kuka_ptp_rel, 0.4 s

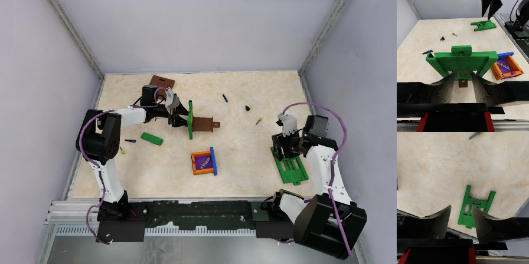R joints -19 61 39 -43 -23 -35, 223 -333 92, 49 24 -84, 36 -93 -5, 56. L joints -15 115 68 6 74 41, 380 44 106, -4 -98 -17, -100 4 0, 44. Camera -108 -19 862, 48 3 -88, 0 -100 -3

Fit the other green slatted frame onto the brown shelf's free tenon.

R: PTP_REL {A1 -9.02, A2 -0.47, A3 -3.10, A4 1.48, A5 0.78, A6 -2.66}
R: GRIP(55.8)
L: GRIP(31.5)
